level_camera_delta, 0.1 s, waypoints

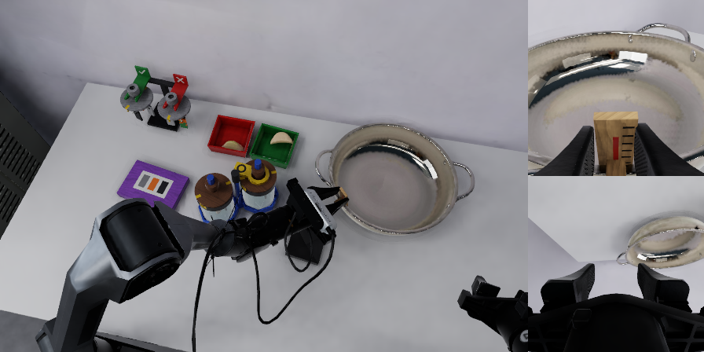R 353 584 121, 25 73 63, -94 1 35, 54. L 150 697 330, 86 18 47, 48 0 -88, 21. Camera 796, 0 88 48, 100 0 0

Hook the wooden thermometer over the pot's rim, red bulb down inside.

R499500500501500500501 L492502498499499501479
